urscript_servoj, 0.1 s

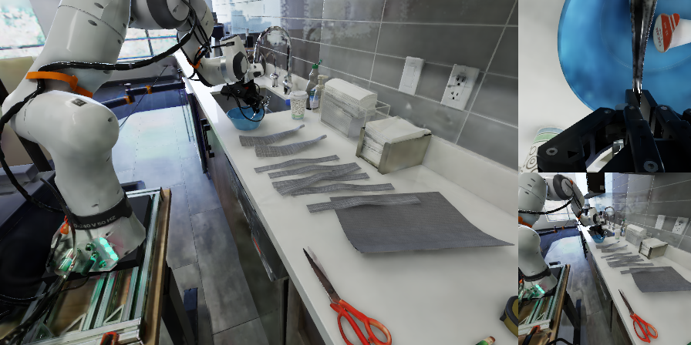R joints 49 40 1 -94 -17 155 27, 505 598 69, 31 23 -92, -59 81 0, 10. Camera 275 -537 475, 16 82 -55, 97 -22 -4
servoj([0.8521, 0.6953, 0.0247, -1.6340, -0.2962, 2.7111, 0.4700])
rq_move(225)

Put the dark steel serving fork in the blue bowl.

servoj([0.8529, 0.6899, 0.0243, -1.6411, -0.2969, 2.7130, 0.4715])
rq_move(105)
